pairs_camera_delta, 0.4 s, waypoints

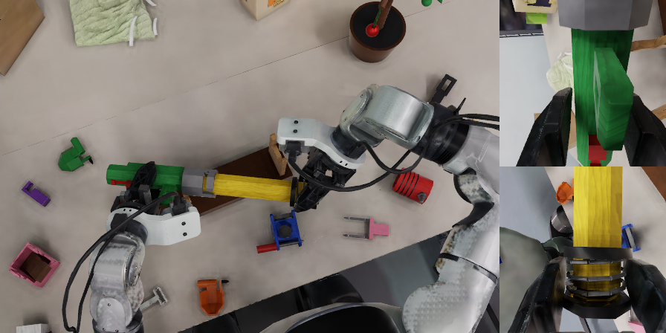R 77 43 801, -49 64 60, 12 -63 77, 41. L -142 17 822, 12 -64 76, 1 76 65, 30. Camera 940, 0 -30 -96

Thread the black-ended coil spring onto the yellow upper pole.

R: position x=-16 y=-2 z=-1 rotation rx=+0.5 ry=-0.8 rz=+0.0 grip=-6 | L: position x=+2 y=-1 z=-1 rotation rx=+0.6 ry=+0.2 rz=+0.3 grip=-30
